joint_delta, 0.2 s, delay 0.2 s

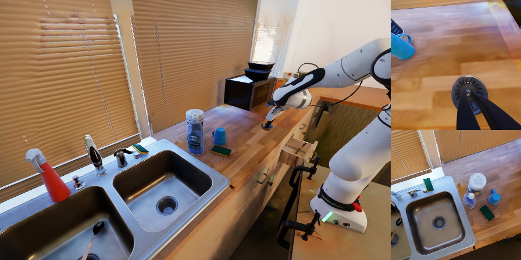R joints -30 -12 -13 -148 16 148 4, 376 -319 335, 31 -5 -95, -21 -98 -2, 12. Camera 250 736 855, 48 -73 -49, -84 -54 -1

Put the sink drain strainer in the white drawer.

R427504374521486438316488
